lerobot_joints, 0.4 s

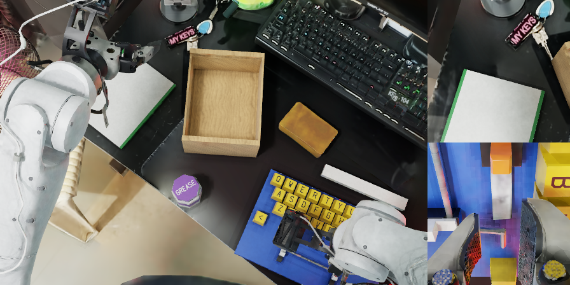R joints -18 -35 -14 -111 -35 -7 67, 287 -213 57, 0 0 -100, 97 -25 0, 21. L joints 68 -77 -84 -106 73 0 -61, 563 225 272, 82 -15 -55, -18 -98 0, 120. Camera 186 4 1079, 25 4 -97, 17 -98 0
{"right_j1.pos": -17.9, "right_j2.pos": -35.4, "right_j3.pos": -13.9, "right_j4.pos": -111.2, "right_j5.pos": -34.6, "right_j6.pos": -7.4, "right_j7.pos": 66.7, "right_grip.pos": 18, "left_j1.pos": 68.4, "left_j2.pos": -77.2, "left_j3.pos": -83.9, "left_j4.pos": -106.2, "left_j5.pos": 73.2, "left_j6.pos": -0.2, "left_j7.pos": -60.6, "left_grip.pos": 100}

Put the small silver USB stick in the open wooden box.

{"right_j1.pos": -19.3, "right_j2.pos": -36.5, "right_j3.pos": -14.5, "right_j4.pos": -108.7, "right_j5.pos": -35.8, "right_j6.pos": -7.4, "right_j7.pos": 64.8, "right_grip.pos": 17, "left_j1.pos": 68.4, "left_j2.pos": -77.2, "left_j3.pos": -83.9, "left_j4.pos": -106.2, "left_j5.pos": 73.2, "left_j6.pos": -0.2, "left_j7.pos": -60.6, "left_grip.pos": 100}
